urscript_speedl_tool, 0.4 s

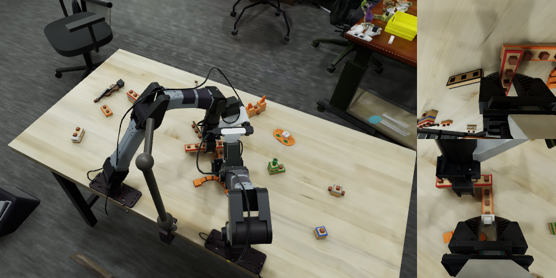R 66 1017 704, -8 73 68, 99 1 10, 31. L -3 1041 804, -12 99 -4, 13 -3 -99, 31. Camera 1064, 0 78 63, 100 0 0

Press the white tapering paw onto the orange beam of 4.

speedl(in_tool([0.000, 0.001, 0.000, 0.00, 0.00, 0.01]), a=5) # right
rq_move(255) # right
speedl(in_tool([0.000, 0.000, 0.000, 0.00, 0.00, 0.00]), a=5) # left
rq_move(255) # left
